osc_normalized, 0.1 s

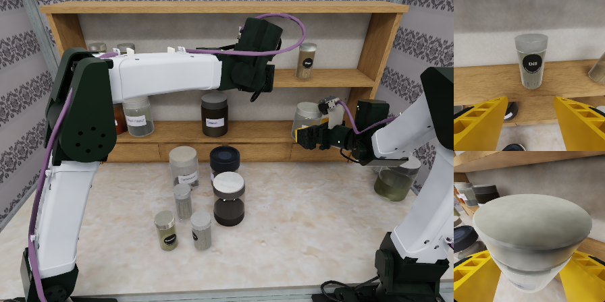R 413 -244 160, 81 55 -21, 56 -83 -1, 70. L 437 -70 307, 95 -8 -30, -10 -99 -3, 66. Camera -229 12 530, 82 -3 -57, -4 -100 0

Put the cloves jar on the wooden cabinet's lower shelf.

[0.055, 0.019, -0.033, -0.001, 0.004, 0.008, 0.37, -0.022, 0.155, -0.074, -0.006, 0.004, 0.048, -0.44]
